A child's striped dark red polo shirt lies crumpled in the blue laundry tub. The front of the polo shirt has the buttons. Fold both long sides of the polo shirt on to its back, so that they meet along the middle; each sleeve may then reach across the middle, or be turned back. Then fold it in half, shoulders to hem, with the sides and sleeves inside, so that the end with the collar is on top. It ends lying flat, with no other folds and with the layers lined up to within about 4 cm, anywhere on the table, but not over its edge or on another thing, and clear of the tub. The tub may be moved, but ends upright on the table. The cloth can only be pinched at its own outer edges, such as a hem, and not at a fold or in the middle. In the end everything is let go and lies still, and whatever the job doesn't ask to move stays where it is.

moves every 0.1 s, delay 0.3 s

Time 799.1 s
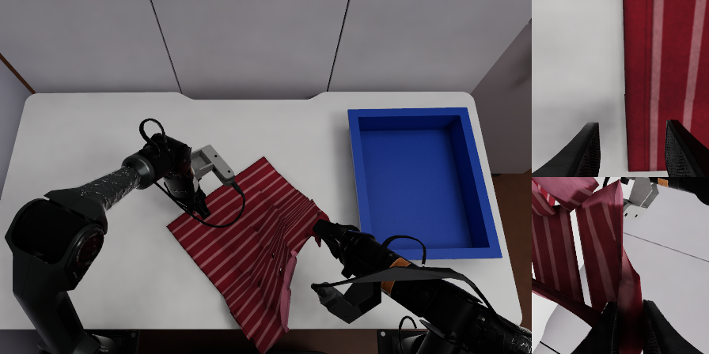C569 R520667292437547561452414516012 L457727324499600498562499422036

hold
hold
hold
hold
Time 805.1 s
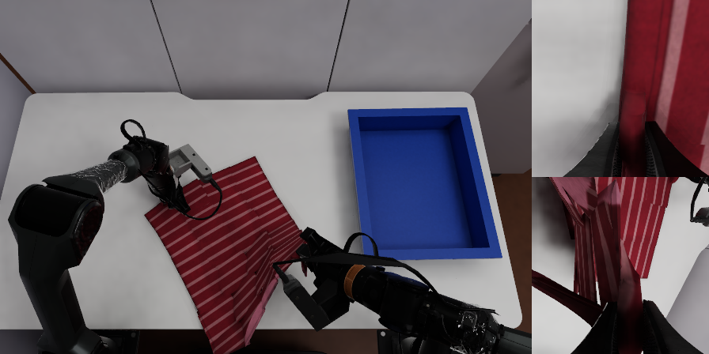C569 R515689286452575545446434553012 L443739330498600499565500424012

R510541511493499493490 L483494508501497499490
R513540514494501495490 L483495507500497499490
R514536516495501496490 L485495508500497499490
R515535518495501495490 L486497507500497499490
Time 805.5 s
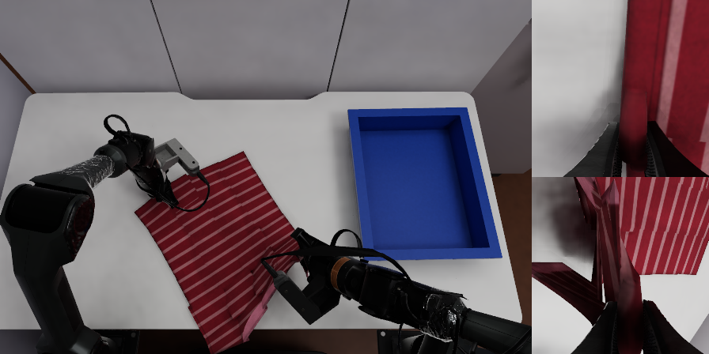C569 R517702288461584538439446557012 L436738333498600499567501426012

R516535519495501494490 L487498505
R511525513496500496490 L491498503
R511523511496500496490 L493497503
R512522511496501496490 L494497503500498499490
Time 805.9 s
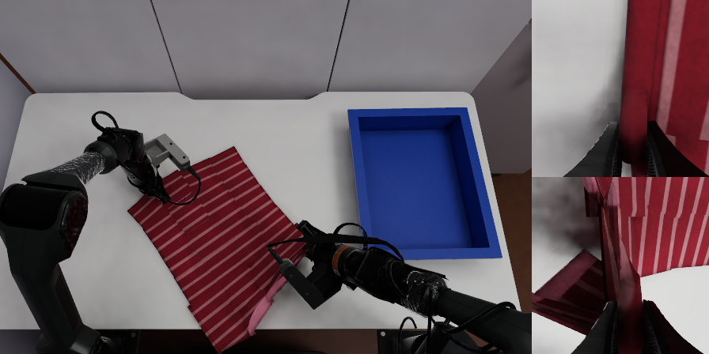C569 R522713294467588534436453561012 L431738335498600500569501428012

R512522511497501496490 L494497503
R508515508498500497490 L495497502
R506512507 L496497502
R506511507498501498490 L497497502
